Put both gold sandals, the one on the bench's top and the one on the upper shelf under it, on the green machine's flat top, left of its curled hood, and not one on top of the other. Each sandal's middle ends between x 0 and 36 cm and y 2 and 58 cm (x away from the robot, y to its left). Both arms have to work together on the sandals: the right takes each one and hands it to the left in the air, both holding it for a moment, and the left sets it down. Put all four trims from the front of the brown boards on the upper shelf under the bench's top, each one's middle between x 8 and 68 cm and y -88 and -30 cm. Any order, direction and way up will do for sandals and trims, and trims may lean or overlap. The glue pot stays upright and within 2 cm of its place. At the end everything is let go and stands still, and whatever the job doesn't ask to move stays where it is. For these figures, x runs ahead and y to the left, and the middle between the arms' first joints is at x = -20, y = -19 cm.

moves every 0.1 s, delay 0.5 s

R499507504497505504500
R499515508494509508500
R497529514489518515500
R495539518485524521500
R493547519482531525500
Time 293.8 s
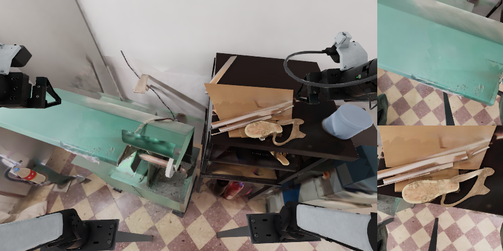C556 R582580328498588547600499506098 L406580321500589547600498503098

R491550520480536527500
R491550516478540527500
R490550514477542526500
R489550510476543524500
R489549508474544522500
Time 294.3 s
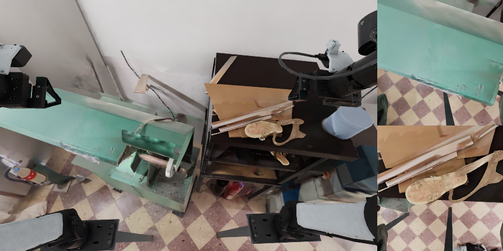C556 R582592333492594533598514484098 L406580321500589547600498503098

R489545505474541519500
R490541503476539516500
R491531501481531512500
R493522500485525509500
R495511501491516506500
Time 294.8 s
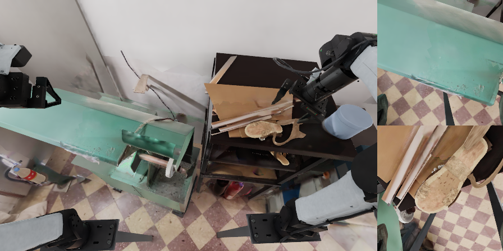C556 R579614338475596509570525433098 L406580321500589547600498503098

R497506502495510504500
R498503501498505503500
R499502501499503502500
R499502501
R500502501
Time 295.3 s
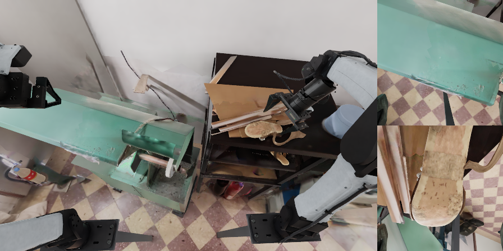C556 R576626338463593497538512408098 L406580321500589547600498503098

R500503501
R500502500
hold
hold
hold
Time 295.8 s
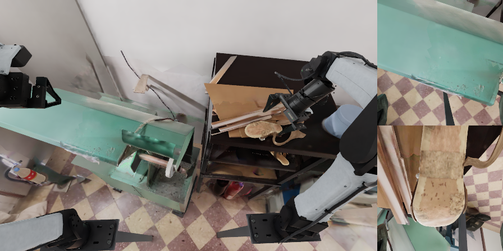C556 R576627338462592497534511406098 L406580321500589546600498503098

R498510501
R495520501500499500500
R491527499
R489529498
R487525498
R486522498
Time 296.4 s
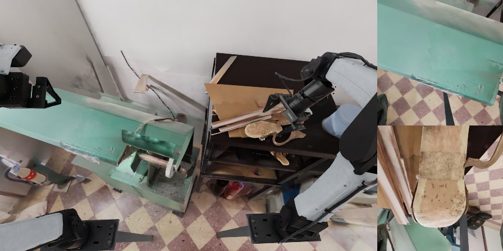C556 R576628339461592498533512406098 L406580321500589546600498503098

R489513498499498501460
R492506498499499500460
R495501500500499500460
R496500500500499500460
R496500500500498500460
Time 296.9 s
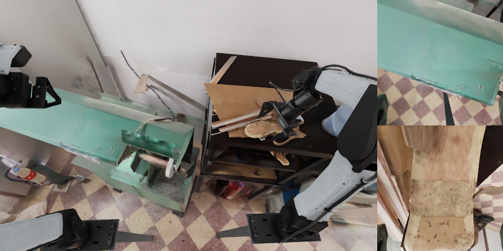C556 R574639339461592498533512406098 L406580321500589546600498503098

R496500500500498500460
R496500500500498500460
R496500500
R497500500
R497500500
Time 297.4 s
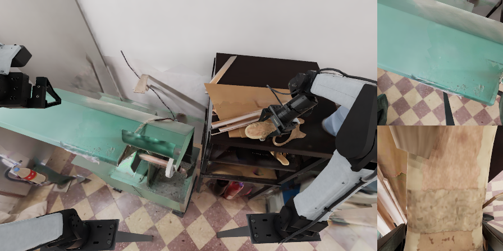C556 R573641338461592497532511406064 L406580321500589546600498503098

R498500500
hold
hold
hold
R499488500 L506502511503502499500
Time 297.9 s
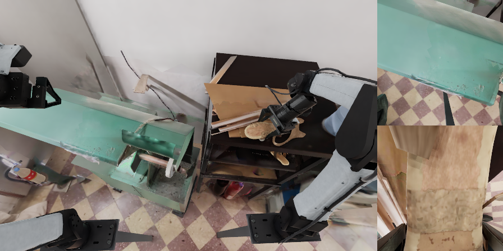C556 R572641338461592497533511406064 L406580321500589546600498503098

R499477500 L512504522505504498500
R495462508506500501490 L525509539509507496490
R494450520514502500490 L536514549512509493490
R484454530525503502490 L548517553513511490487
R474459535533504504490 L556518551512513488492
R466465530535504508490 L564518544511514486488
R461470517529504512490 L569519539511515485491
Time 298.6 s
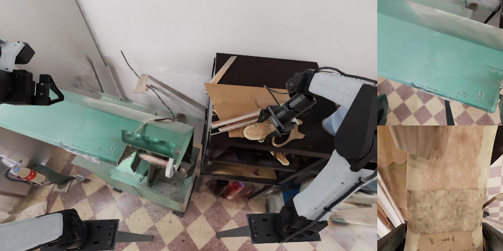C556 R570638337459591493534508406064 L409580328501585553600500498094

R460466510528503514490 L574518529510515484488
R459460505528501516490 L578518523509516484492
R460455496527499518490 L581518512508517483488
R461453490526496519490 L582518505507518483491
R463453481524494520490 L582518493506519483489
